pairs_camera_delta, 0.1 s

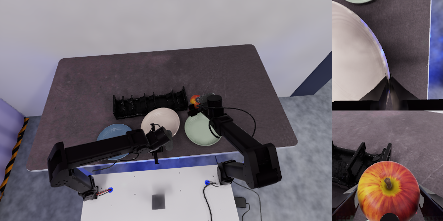R 157 -44 965, -32 -40 86, 92 -35 18, 68. L -33 150 876, 23 12 97, 10 98 -14, 3. Camera 941, -3 -52 -86

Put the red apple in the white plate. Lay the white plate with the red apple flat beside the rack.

R: position x=-17 y=+16 z=-8 rotation rx=-0.1 ry=-1.8 rz=-3.0 grip=-40 | L: position x=-9 y=+23 z=+24 rotation rx=+3.3 ry=-4.1 rz=+9.4 grip=-3
